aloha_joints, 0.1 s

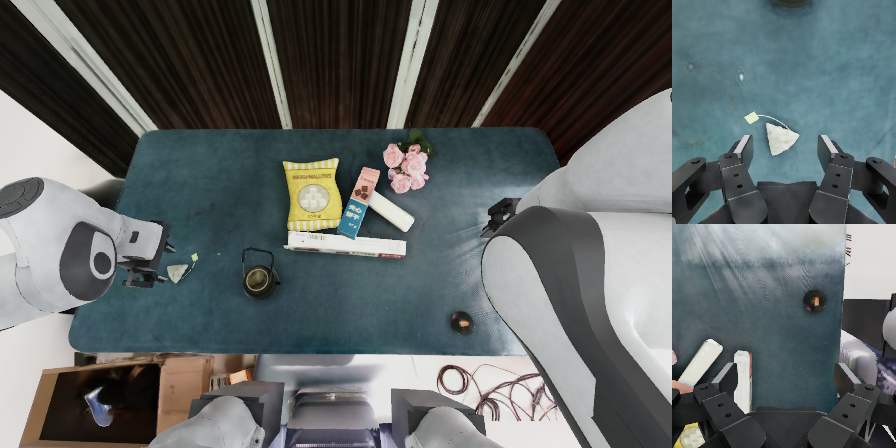R joints 0 -41 0 -153 -1 111 44, 329 -257 309, 1 -2 -100, -100 -1 -1, 85. L joints 8 -14 18 -159 6 146 66, 349 407 137, 2 -1 -100, -100 2 -2, 58. Camera 183 -10 775, 40 3 -92, 4 -100 -2
[0.146, -0.241, 0.310, -2.775, 0.110, 2.551, 1.156, 0.68, -0.006, -0.724, 0.001, -2.667, -0.016, 1.946, 0.772, 1.00]

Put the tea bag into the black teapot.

[0.142, -0.047, 0.360, -2.702, 0.036, 2.657, 1.277, 0.68, -0.006, -0.724, 0.001, -2.667, -0.016, 1.946, 0.772, 1.00]
